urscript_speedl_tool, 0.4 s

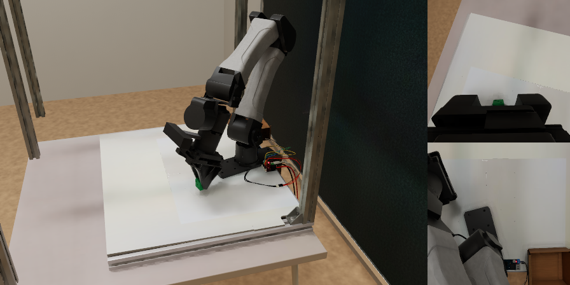R -29 623 889, -39 89 -23, -50 0 86, 22. Camera 655, 0 50 87, 100 1 0

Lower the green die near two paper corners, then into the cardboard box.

speedl(in_tool([-0.012, -0.014, 0.021, 0.01, 0.00, -0.03]), a=5)
rq_move(223)
